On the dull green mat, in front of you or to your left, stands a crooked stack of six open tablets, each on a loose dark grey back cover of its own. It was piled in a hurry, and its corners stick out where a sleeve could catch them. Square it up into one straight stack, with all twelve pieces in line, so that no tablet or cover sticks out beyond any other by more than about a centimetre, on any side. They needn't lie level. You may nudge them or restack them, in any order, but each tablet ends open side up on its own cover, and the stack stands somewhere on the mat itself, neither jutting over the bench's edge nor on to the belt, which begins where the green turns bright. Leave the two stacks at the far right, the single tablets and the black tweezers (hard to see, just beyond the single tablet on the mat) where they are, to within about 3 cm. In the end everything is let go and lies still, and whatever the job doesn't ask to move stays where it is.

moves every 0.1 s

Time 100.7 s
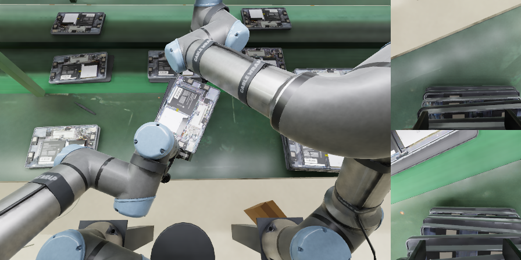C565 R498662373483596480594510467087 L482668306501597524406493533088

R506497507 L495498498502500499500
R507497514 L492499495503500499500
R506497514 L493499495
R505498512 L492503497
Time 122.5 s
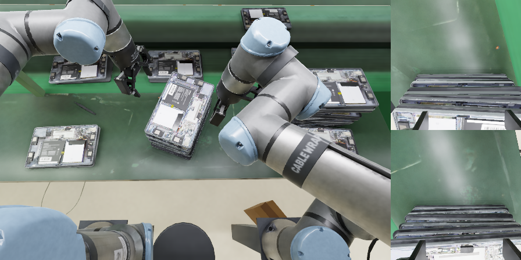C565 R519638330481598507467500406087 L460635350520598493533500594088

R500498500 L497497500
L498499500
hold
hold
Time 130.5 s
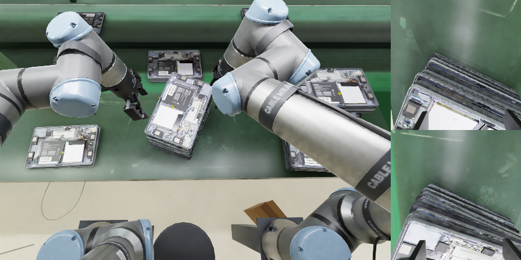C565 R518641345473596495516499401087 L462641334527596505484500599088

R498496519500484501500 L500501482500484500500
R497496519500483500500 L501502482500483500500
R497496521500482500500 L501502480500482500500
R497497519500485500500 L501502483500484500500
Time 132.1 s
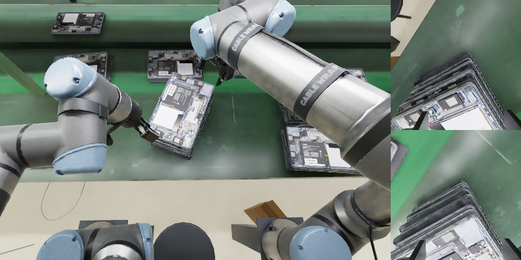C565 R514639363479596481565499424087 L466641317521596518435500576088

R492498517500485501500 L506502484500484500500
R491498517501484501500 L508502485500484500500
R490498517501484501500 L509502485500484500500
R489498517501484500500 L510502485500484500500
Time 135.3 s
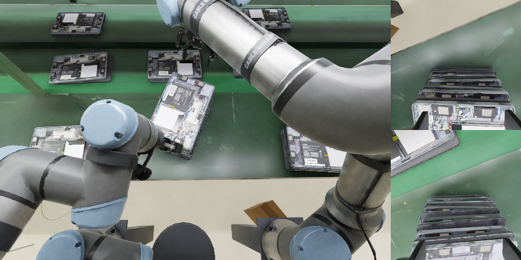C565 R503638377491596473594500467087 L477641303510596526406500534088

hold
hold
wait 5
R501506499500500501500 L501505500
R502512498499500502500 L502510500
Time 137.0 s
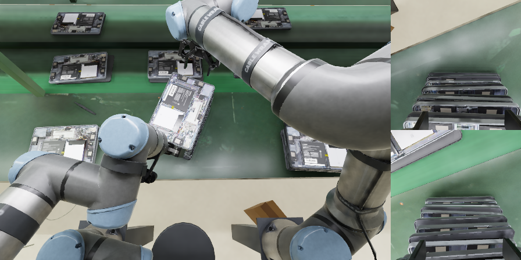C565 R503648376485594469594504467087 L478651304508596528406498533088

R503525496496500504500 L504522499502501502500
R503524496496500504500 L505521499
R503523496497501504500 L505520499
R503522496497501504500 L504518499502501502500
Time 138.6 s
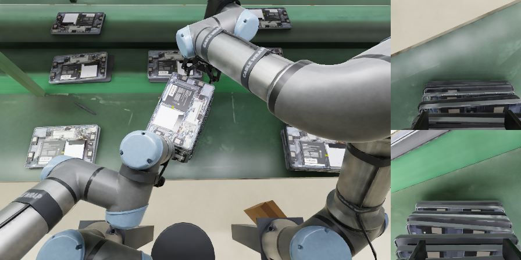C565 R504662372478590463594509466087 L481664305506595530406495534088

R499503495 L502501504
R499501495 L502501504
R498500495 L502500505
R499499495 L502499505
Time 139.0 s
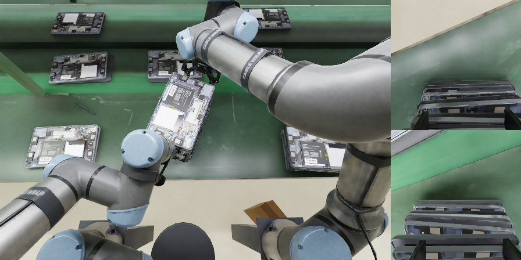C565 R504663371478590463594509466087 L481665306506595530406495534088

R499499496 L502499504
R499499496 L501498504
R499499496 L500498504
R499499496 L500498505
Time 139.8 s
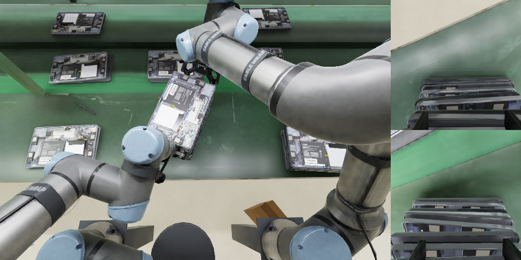C565 R504663370478590463594509466087 L481665307506595530406495534088

R499499497 L500498505
R499499498 L500498504
R499499498 L500498503
R499499498 L500498502
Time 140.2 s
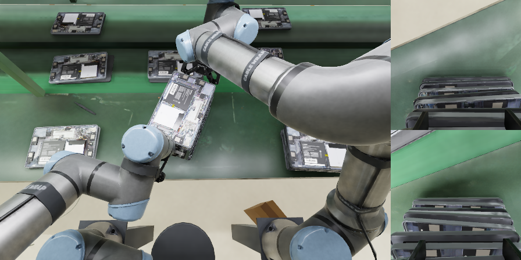C565 R504663370478590463594509466087 L481664308506595530406495534088

R499499498 L500499502
R499499498
R499499499
R500499499
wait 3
R502498504 L499500494
R504498510 L497500489
R506498516 L496499485
R503482519504501499500 L493482481499500500500
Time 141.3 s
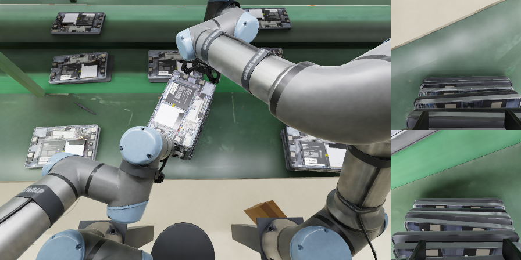C565 R504663371478590463594509466087 L480664307506595531406495534088

R500466518509501496500 L492465480497499499500
R498467513509501496500 L492460483497499499500
R497471508508501496500 L494460487497499499500
R497480503506500497500 L495466490497499499500
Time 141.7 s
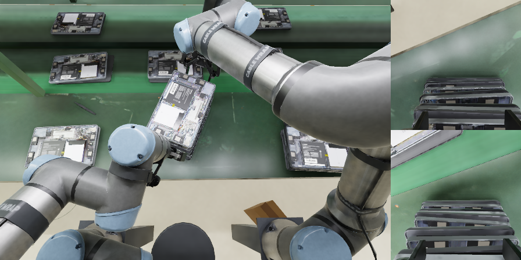C565 R504656374480593469594508466087 L478655303506596529406496534088

R497488500504500498500 L496471492
R497493499504500499500 L496473493
R497495498503500499500 L496475494498500499500
R497497498503500499500 L496475494
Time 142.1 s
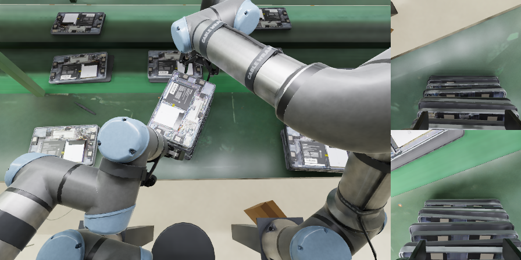C565 R503654374481594471594508466087 L478649302507596528406497533088

R498498498 L497479495
R498499498 L497479496498500499500
R499499497 L498479496497500499500
R499500496 L498478496497500500500
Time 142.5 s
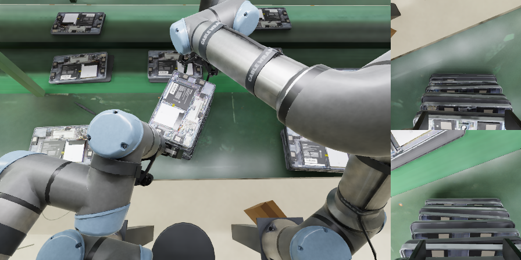C565 R502653373482594473594508466087 L477644301508596526406498533088

R499500496 L497477496497500500500
R498500496 L497476495497499500500
R498500496 L497479496
R499500498 L498485496
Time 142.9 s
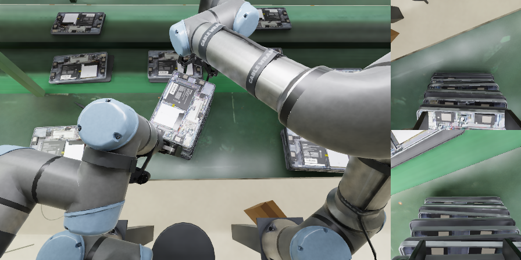C565 R502653372482595473594508466087 L476638300508597524406499533088

L499491497
L499495498
L500498499
R502500506
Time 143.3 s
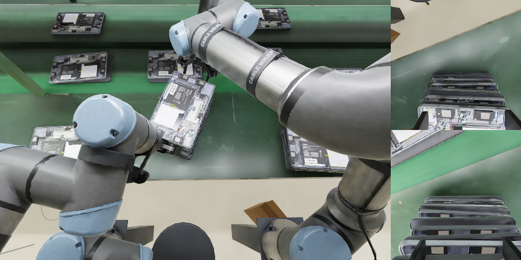C565 R502653372482595473594508466087 L476636300508597523406499533088

R504499511
R506499515
R506494516
R506489514501500498500
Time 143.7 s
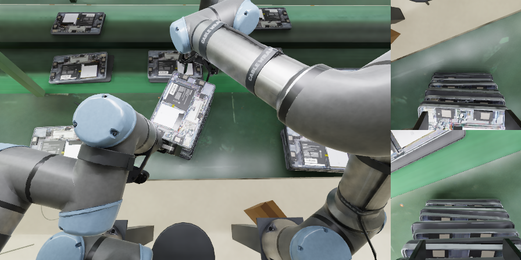C565 R503652374482595473594508466087 L476636300507597523405500533088

R505484511
R504480510501500497500
R504478508501500496500
R504478508501500496500
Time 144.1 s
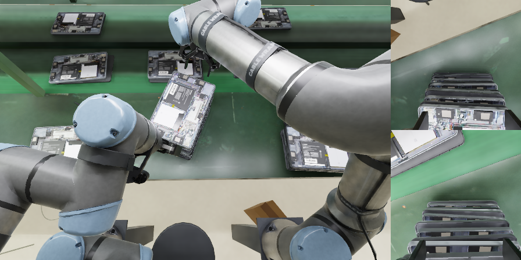C565 R504648377484595474594507466087 L476636300507597523405500533088

R503478507501500496500
R502482506501500497500
R502483505
R502484505501500498500
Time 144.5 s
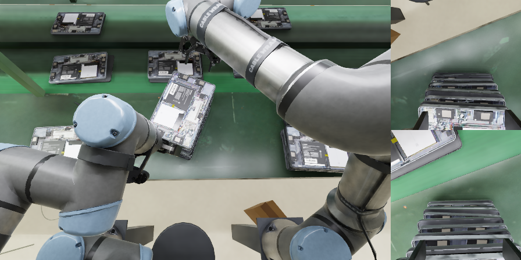C565 R504643378486596475594504466087 L476636300508597523405500533088

R501485504
R501485504501500498500
R501486503
R501486503501500498500
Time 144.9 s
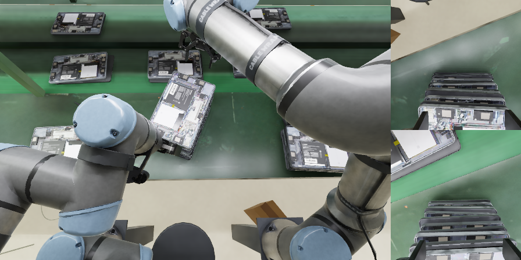C565 R505641379488596475594503466087 L476636300508597523405500533088

R501487503
R501488503
R501490502501500498500
R501491502
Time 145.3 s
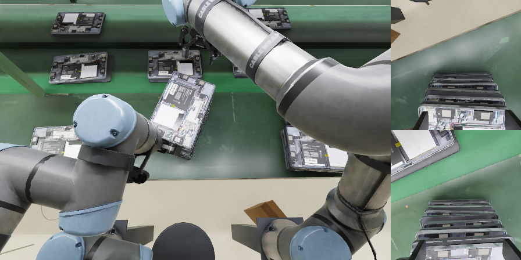C565 R505638379489596476594502467087 L476636300508597523405500533088

R501492502
R500492502
R500493502
R500493502
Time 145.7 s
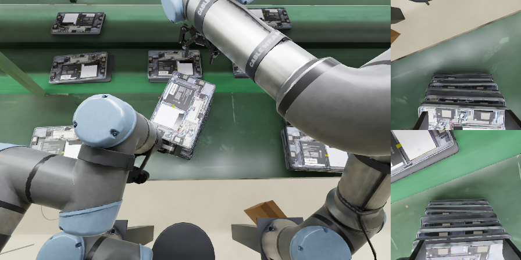C565 R505636379490597476594501467087 L476636300508597523405500533088

R500494502
R501494502500500499500
R501495502
R501495501
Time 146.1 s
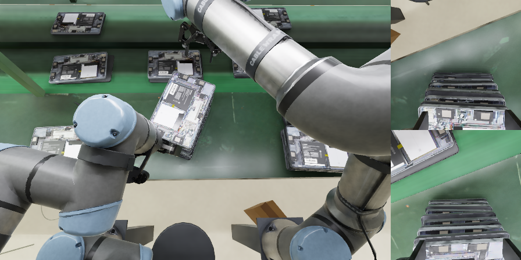C565 R505634380490597476594501467087 L476636300508597523405500533088

R500496501
R500497501
R500497502500500499500
R500497502
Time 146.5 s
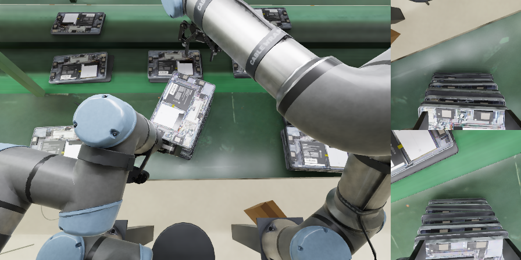C565 R505633380491597476594501467087 L476636300508597523405500533088

R500497502
R500497502
R500498501
hold
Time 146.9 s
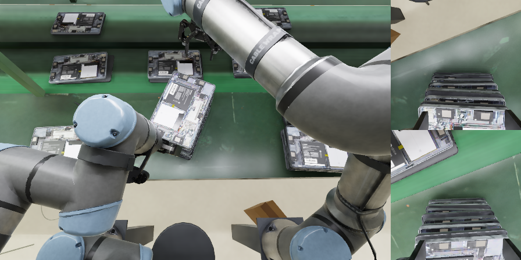C565 R505632380491597476594500467087 L476636300508597523405500533088

hold
hold
hold
hold
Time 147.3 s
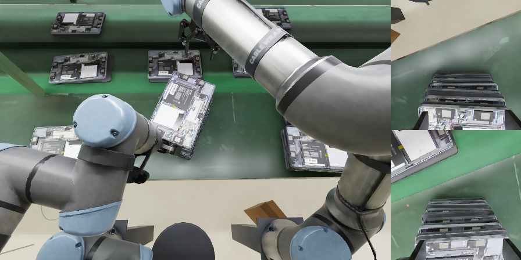C565 R505632380491597476594500467087 L476636300508597523405500533088

hold
hold
hold
hold
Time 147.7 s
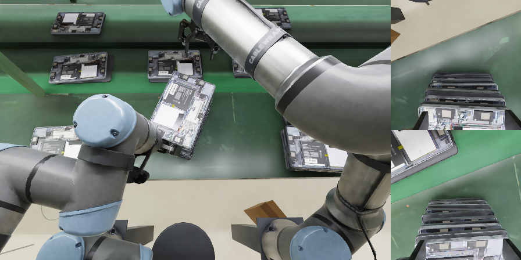C565 R505632380491597476594500467087 L476636300508597523405500533088

hold
hold
hold
hold
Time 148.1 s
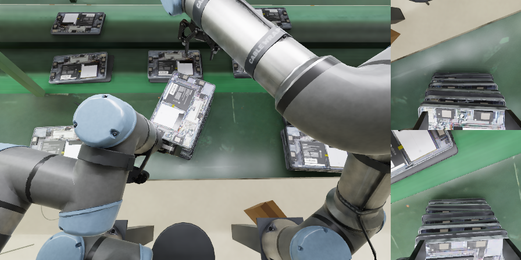C565 R505632380491597476594500467087 L476636300508597523405500533088

done
